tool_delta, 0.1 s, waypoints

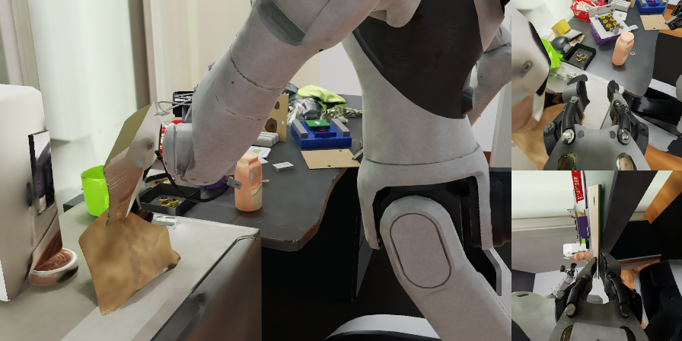R 280 539 1520, -98 18 -9, 18 98 2, 5. L -102 363 995, -9 42 90, 100 0 9, 34. Camera 543, 0 35 94, 100 1 0

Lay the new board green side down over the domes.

R501458492504501500495 L500500500499500500499
